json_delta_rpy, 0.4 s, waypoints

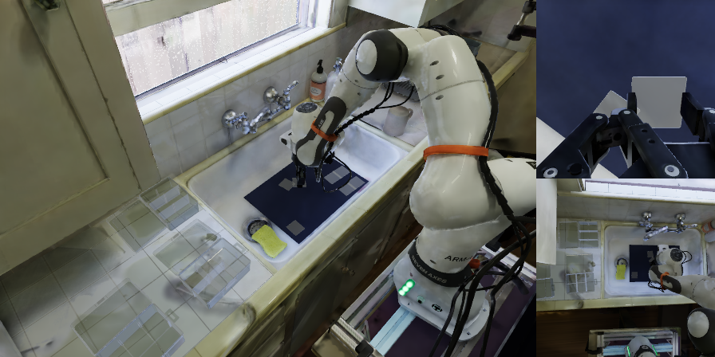R 546 -132 -102, 0 -1 -100, -74 67 -1, 45. Camera -49 565 868, 51 -46 -73, -67 -74 0

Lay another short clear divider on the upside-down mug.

{"arm": {"position": {"x": -52.1, "y": -127.9, "z": 125.7}, "rotation": {"roll": -0.2, "pitch": -0.2, "yaw": -21.1}, "grip": 0.06}}
